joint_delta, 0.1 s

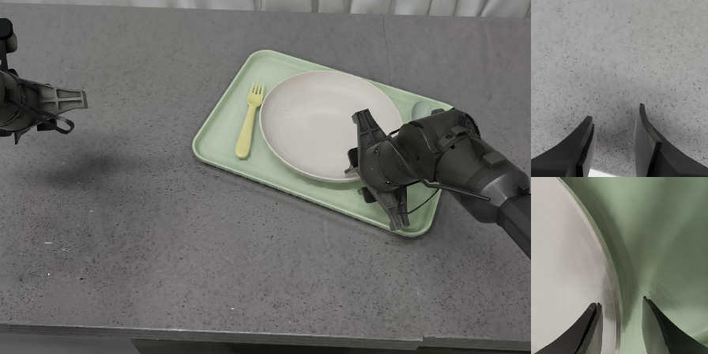R joints 22 107 -87 1 46 89, 434 -108 31, 41 18 -89, -82 -35 -45, 27. L joints 1 95 -91 6 55 -13, 443 324 139, 57 13 -81, 21 -98 -1, 29. Camera 12 15 638, 57 2 -82, 4 -100 0

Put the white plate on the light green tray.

R499446476500574504501 L500500500500500500501
